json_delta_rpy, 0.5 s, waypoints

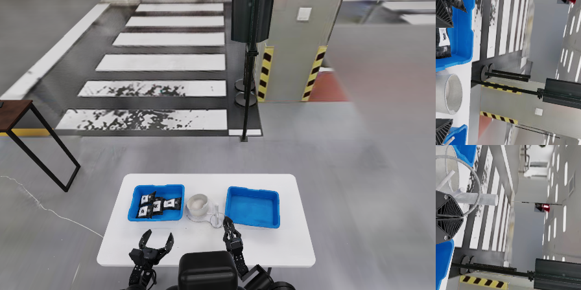R 426 -69 216, 97 25 -5, 26 -96 8, 5. L 365 244 241, 97 -21 -14, -19 -97 16, 108. Camera -65 -43 1342, 66 2 -75, 2 -100 -1

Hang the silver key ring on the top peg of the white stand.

{"right": {"position": {"x": 15.1, "y": 4.8, "z": -25.1}, "rotation": {"roll": 0.0, "pitch": 0.1, "yaw": 0.1}, "grip": 0.00}}
